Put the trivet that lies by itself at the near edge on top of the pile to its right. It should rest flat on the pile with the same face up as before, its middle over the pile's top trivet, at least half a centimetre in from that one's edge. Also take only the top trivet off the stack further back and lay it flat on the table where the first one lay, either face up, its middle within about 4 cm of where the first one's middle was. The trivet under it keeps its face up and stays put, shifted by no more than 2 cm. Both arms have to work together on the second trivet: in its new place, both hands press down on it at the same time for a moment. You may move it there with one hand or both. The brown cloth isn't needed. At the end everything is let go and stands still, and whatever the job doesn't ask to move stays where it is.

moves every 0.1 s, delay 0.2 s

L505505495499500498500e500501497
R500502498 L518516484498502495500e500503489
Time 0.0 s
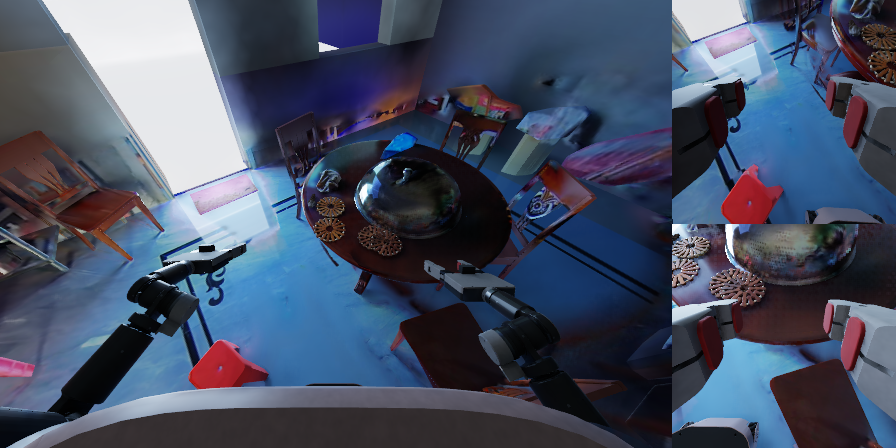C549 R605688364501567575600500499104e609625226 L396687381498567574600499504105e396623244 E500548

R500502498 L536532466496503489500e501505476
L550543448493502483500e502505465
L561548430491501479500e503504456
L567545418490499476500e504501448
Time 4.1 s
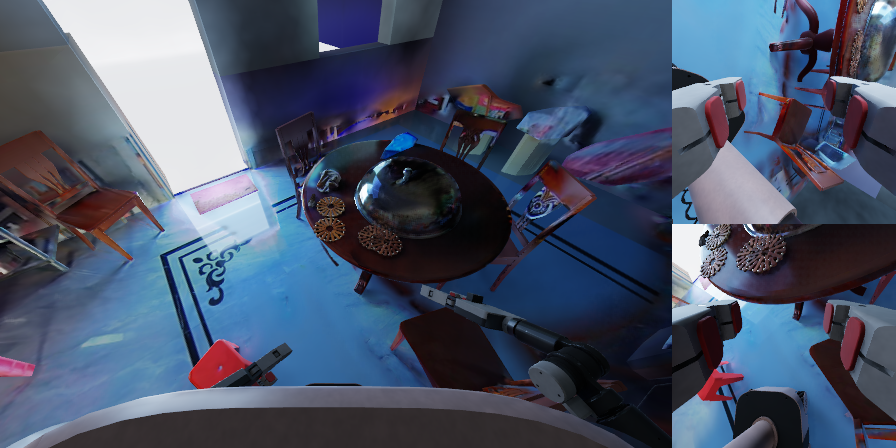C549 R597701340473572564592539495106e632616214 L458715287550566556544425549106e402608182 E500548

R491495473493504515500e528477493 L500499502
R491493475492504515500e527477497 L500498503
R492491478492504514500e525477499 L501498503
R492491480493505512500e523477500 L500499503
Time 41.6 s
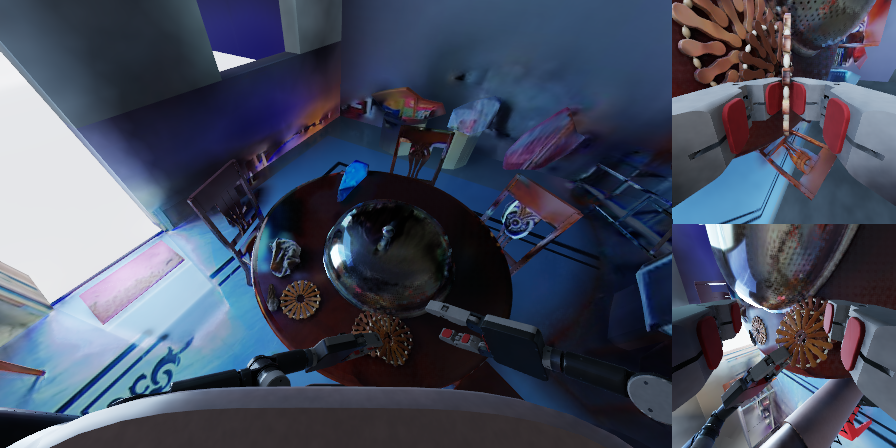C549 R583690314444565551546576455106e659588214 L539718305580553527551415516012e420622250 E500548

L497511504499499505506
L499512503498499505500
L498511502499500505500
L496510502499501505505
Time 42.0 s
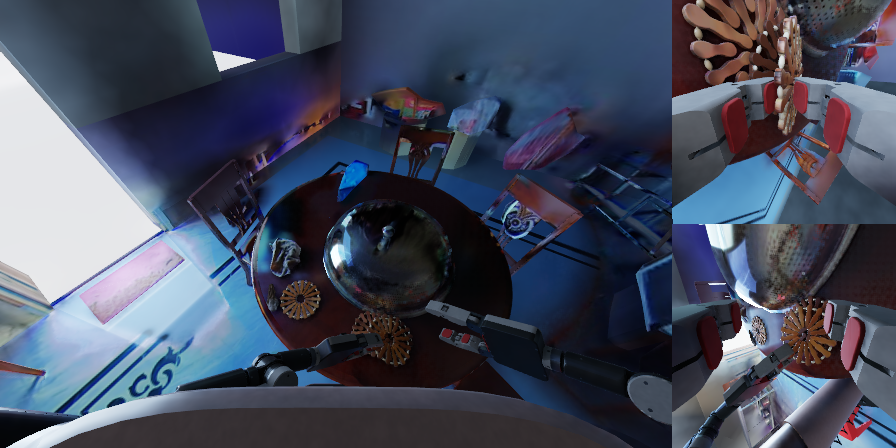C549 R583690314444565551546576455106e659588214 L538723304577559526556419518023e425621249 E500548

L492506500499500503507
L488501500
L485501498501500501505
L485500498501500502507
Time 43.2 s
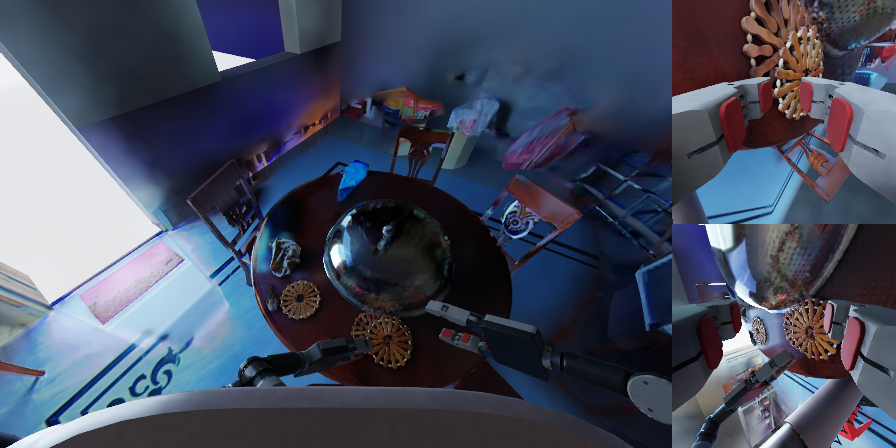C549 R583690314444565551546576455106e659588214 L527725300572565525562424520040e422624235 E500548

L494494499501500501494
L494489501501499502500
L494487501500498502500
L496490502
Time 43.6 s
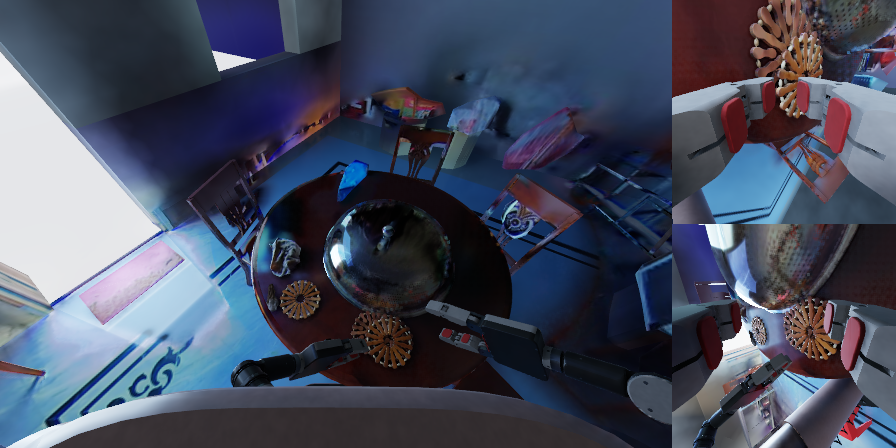C549 R583690314444565551546576455106e659588214 L523722300570566526562425523032e420625229 E500548

L497491503501499500500e494502495
L496491501501498501500e494501494
L497495500
L499498501
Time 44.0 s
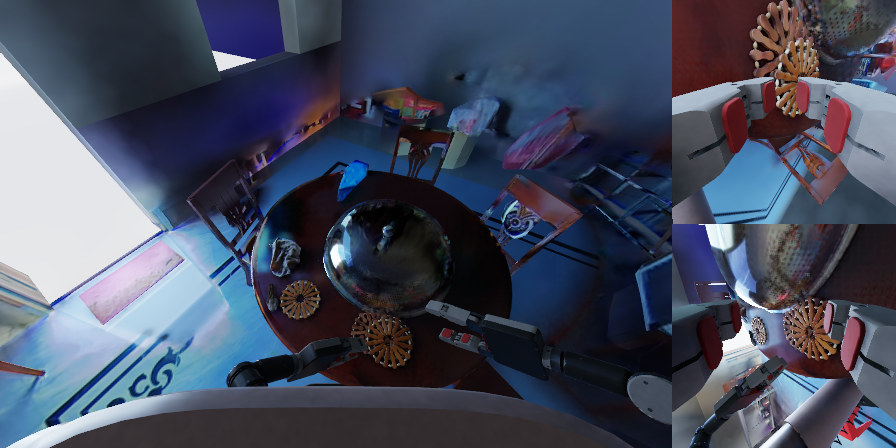C549 R583690314444565551546576455106e659588214 L522718300569567528562426525033e420625224 E500548

L499499502
L499499503
L499500503
L499500503
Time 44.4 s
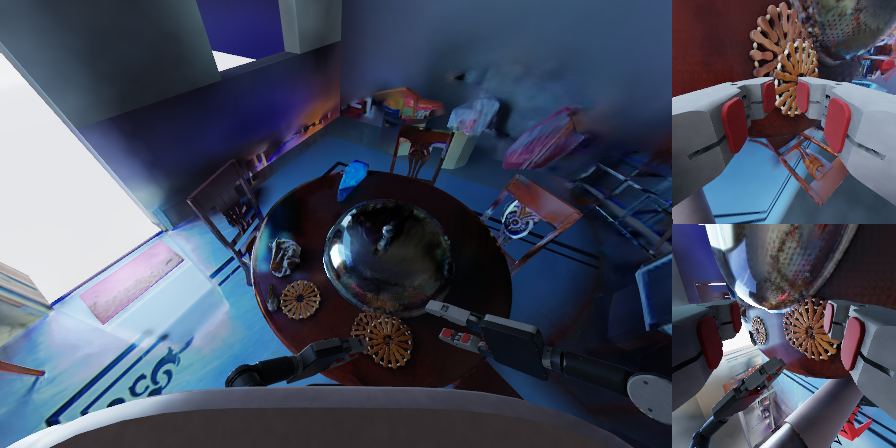C549 R583690314444565551546576455106e659588214 L521717299568567529562426526033e419625223 E500548

L499500502
L499499502
L499499502
L499499502
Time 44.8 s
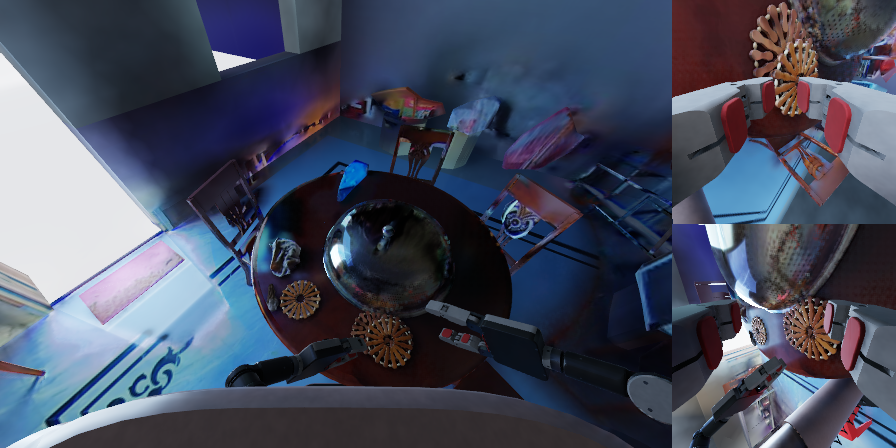C549 R583690314444565551546576455106e659588214 L521717299568567529562426526034e419625223 E500548

L499499503
L499500503
L499500502
L499499502
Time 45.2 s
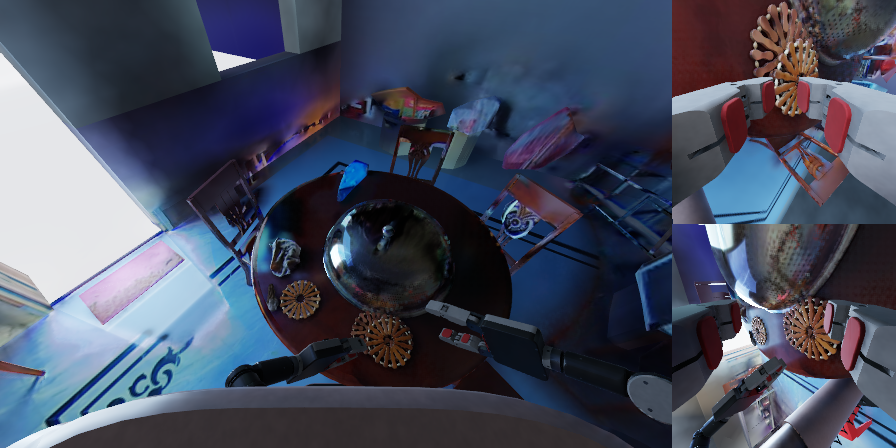C549 R583690314444565551546576455106e659588214 L521717299568567529562426526034e419625223 E500548

L499499503
L499499503
L499499502
L499500502
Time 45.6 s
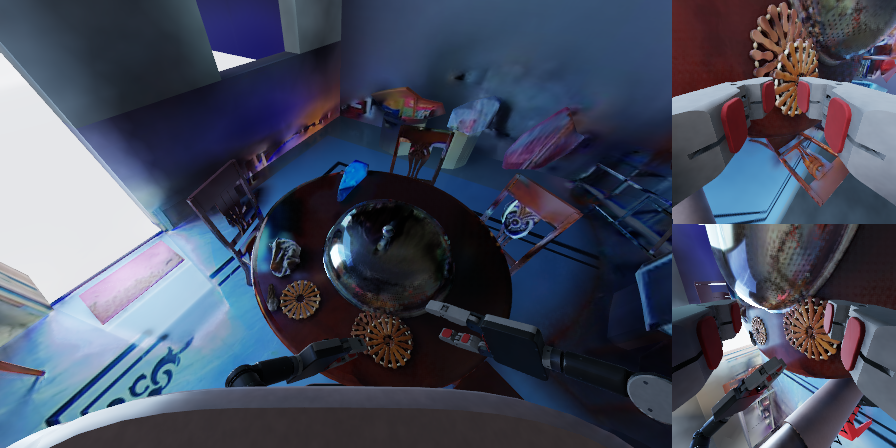C549 R583690314444565551546576455106e659588214 L521717299568567529562426526033e419625223 E500548

L499500503
L499499503
L499499503
L499499502
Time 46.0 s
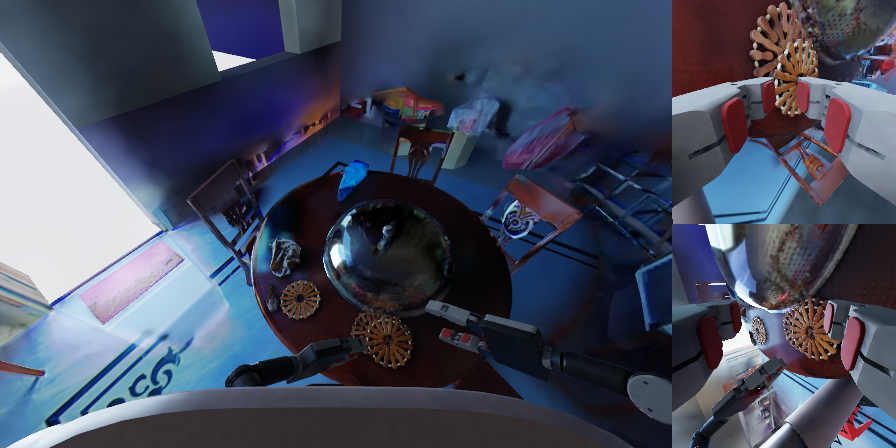C549 R583690314444565551546576455106e659588214 L521717299568567529562426526032e419625223 E500548

L499499502
L499500502
L499500503
L499499503
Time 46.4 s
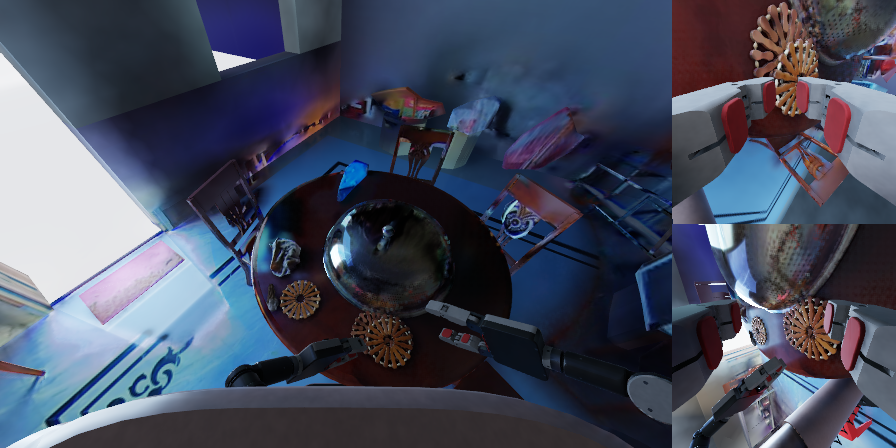C549 R583690314444565551546576455106e659588214 L521717299568567529562426526033e419625223 E500548

L499499503
L499500502
L499499502
L499499503
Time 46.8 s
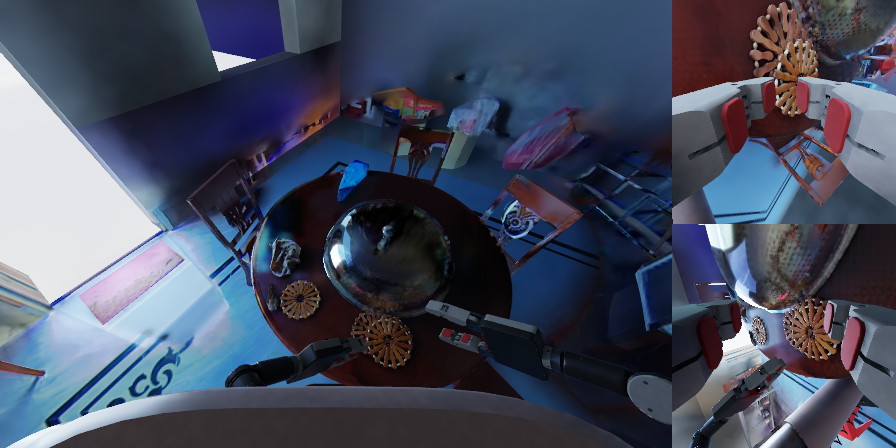C549 R583690314444565551546576455106e659588214 L521717299568567529562426526033e419625223 E500548

L499499503
L499499503
L499500502
L499499503
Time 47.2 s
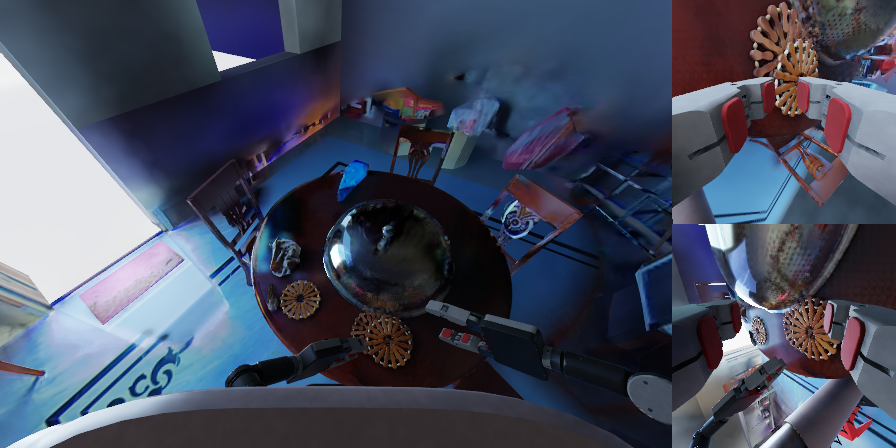C549 R583690314444565551546576455106e659588214 L521717299568567529562426526034e419625223 E500548

L499499503
L499499502
L499500502
L499500502
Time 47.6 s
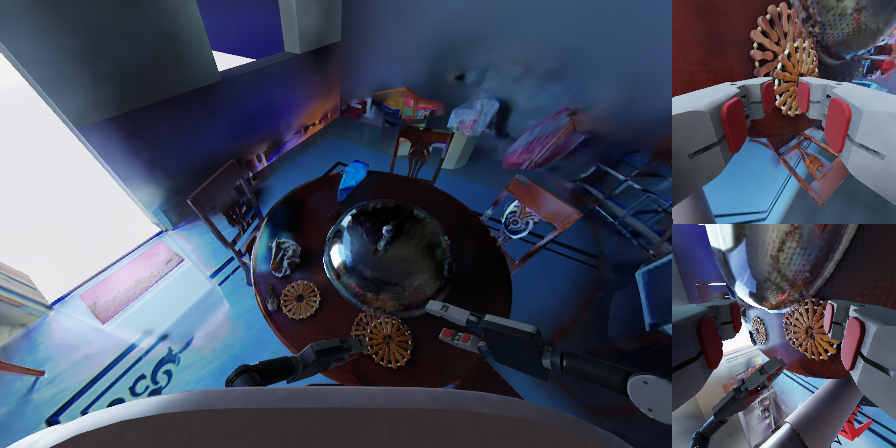C549 R583690314444565551546576455106e659588214 L521717299568567529562426526034e419625223 E500548

L487503512500498501500e490503507
L455512538499492501500e472507518
L418516569500485501500e453508530
L394509593501480501500e442504537
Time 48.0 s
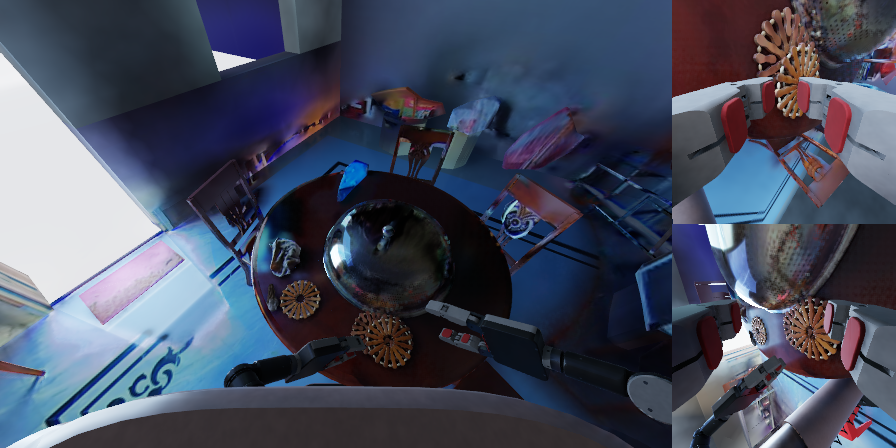C549 R583690314444565551546576455106e659588214 L517719302567568530561427529034e415625225 E500548

L397496592502481501500e447498537
L431490564502487501500e465495525
L470493529502496501500e485497512
L494497508
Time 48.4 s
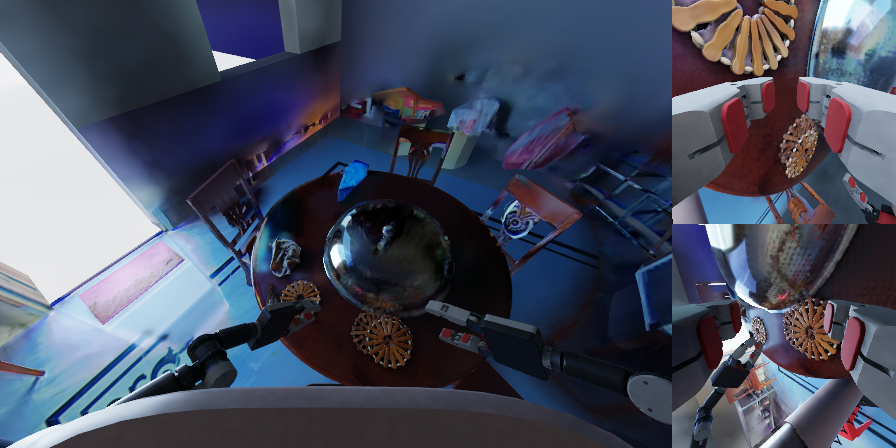C549 R583690314444565551546576455106e659588214 L479721336556568547551427545033e397627237 E500548

L499498503
L499498503
L499498503
L499498503
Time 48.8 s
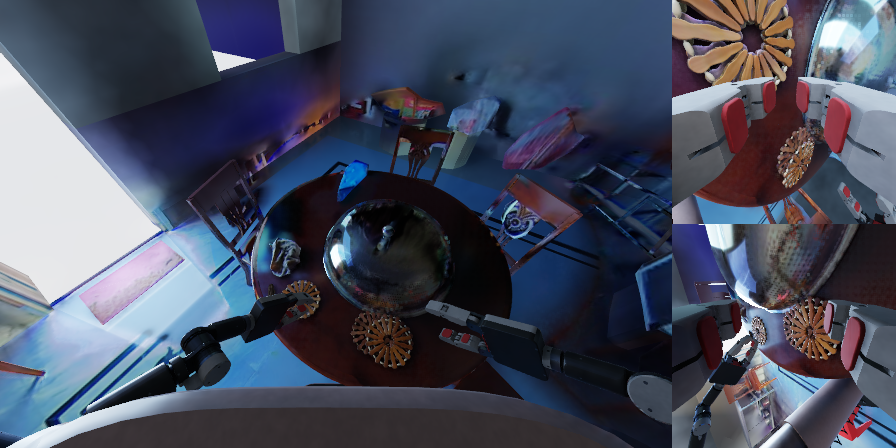C549 R583690314444565551546576455106e659588214 L475720340555568548550427546032e394626240 E500548

L499499503
L499498503
L499498503
L499498503
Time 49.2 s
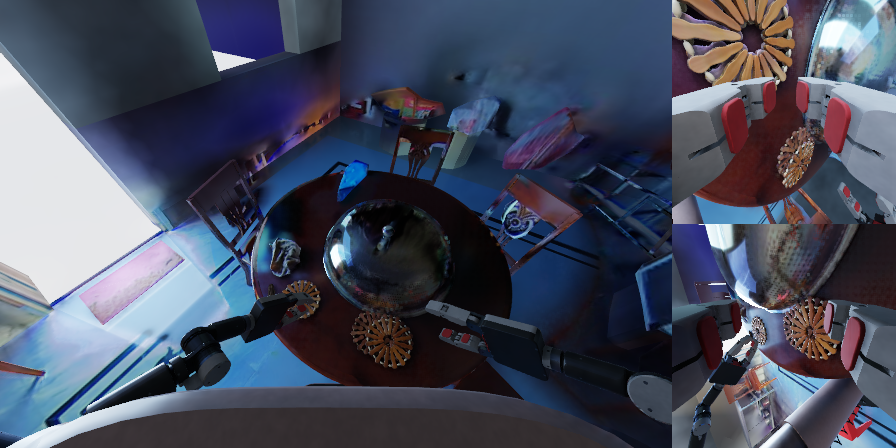C549 R583690314444565551546576455106e659588214 L475720340555568548550427546033e394626240 E500548

L499498503
L499498503
L499498502
L499498502
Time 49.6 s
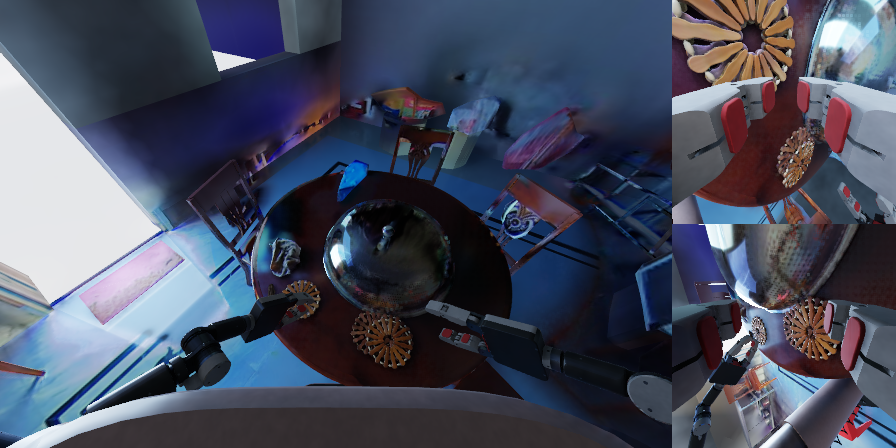C549 R583690314444565551546576455106e659588214 L475720340555568548550427546034e394626240 E500548

L499499503
L499499503
L499497503
L499498503
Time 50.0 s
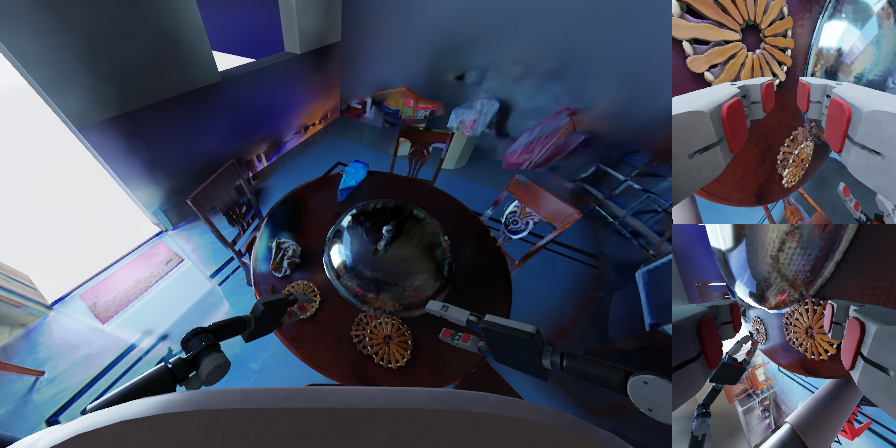C549 R583690314444565551546576455106e659588214 L475720340555568548550427546034e394626240 E500548

L499499503
L499498503
L499498503
L499498503
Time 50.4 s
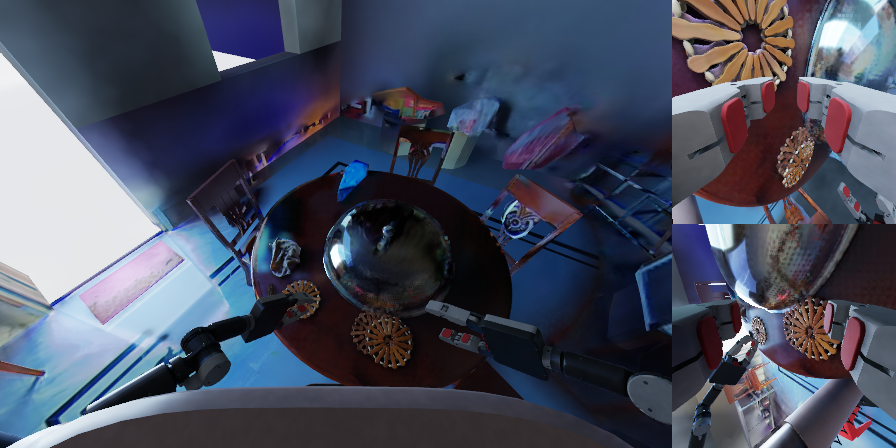C549 R583690314444565551546576455106e659588214 L475720340555568548550427546033e394626240 E500548

L499498503
L499498502
L499499502
L499499503
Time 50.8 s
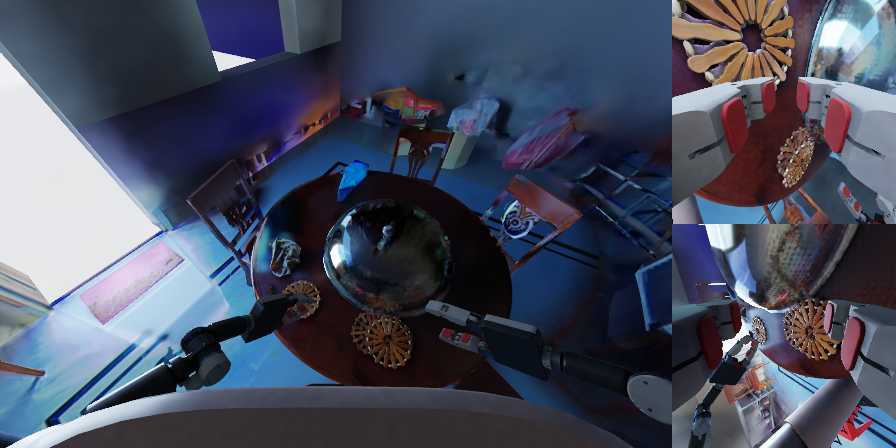C549 R583690314444565551546576455106e659588214 L475720340555568548550427546033e394626240 E500548

L499498503
L499498503
L499498503
L499498503
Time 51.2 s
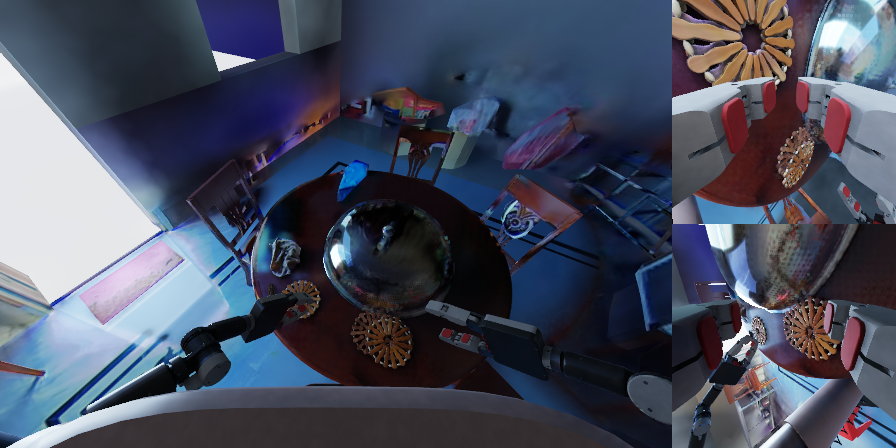C549 R583690314444565551546576455106e659588214 L475720340555568548550427546033e394626240 E500548

L499498503
L499498503
L499498503
hold
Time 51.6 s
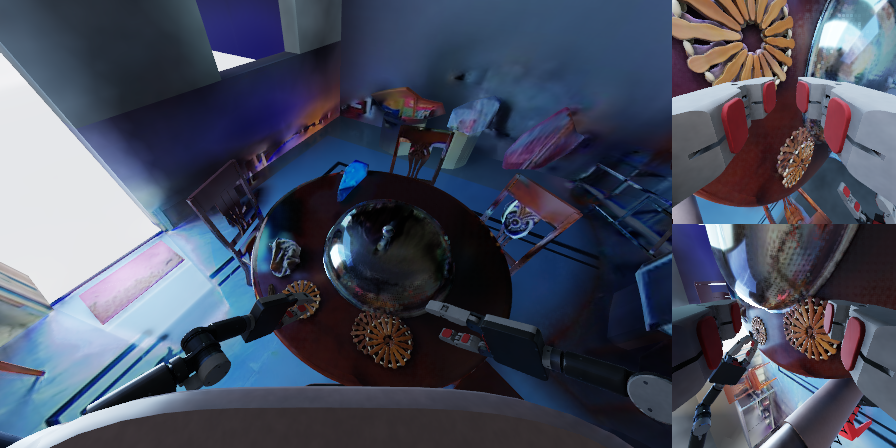C549 R583690314444565551546576455106e659588214 L475720340555568548550427546033e394626240 E500548

hold
hold
hold
hold
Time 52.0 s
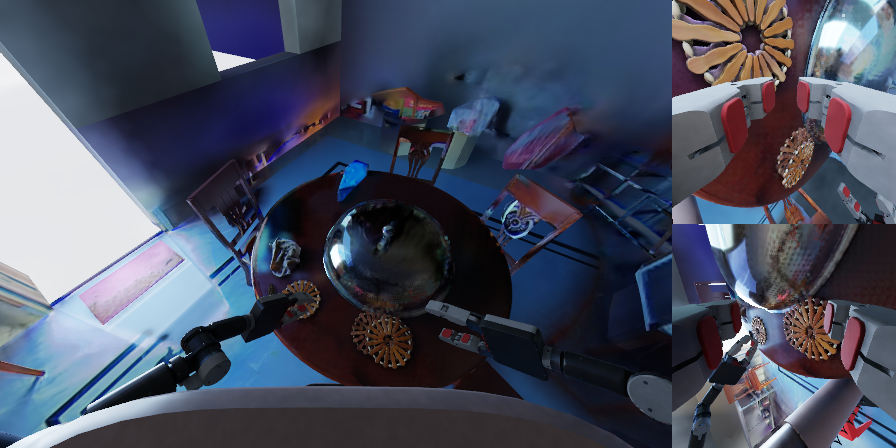C549 R583690314444565551546576455106e659588214 L475720340555568548550427545034e394626240 E500548

hold
hold
hold
hold
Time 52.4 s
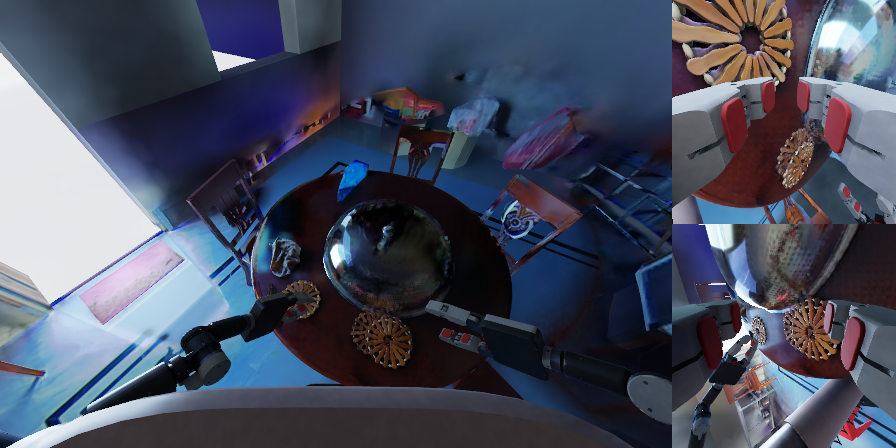C549 R583690314444565551546576455106e659588214 L475720340555568548551427545034e394626240 E500548

hold
hold
hold
hold
